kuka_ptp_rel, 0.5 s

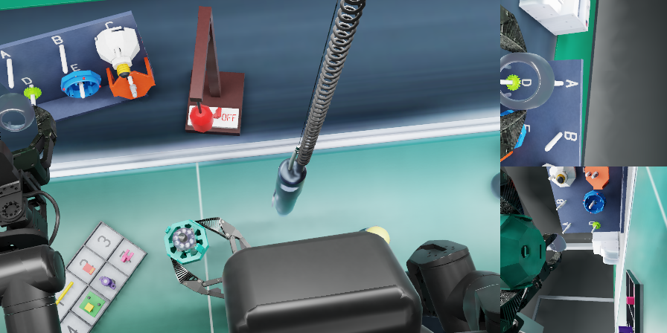R joints -24 -15 104 -60 162 52 38, 259 163 159, 60 80 8, -80 60 0, 78. L joints 15 19 17 -113 25 26 5, 513 439 236, 93 19 -31, 20 -98 1, 69. Camera 69 50 1217, 29 -3 -96, -11 -99 0

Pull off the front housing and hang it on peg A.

R: GRIP(65.3)
L: PTP_REL {A1 -2.30, A2 1.35, A3 -1.43, A4 3.13, A5 0.45, A6 -0.98, A7 0.43}
L: GRIP(49.6)
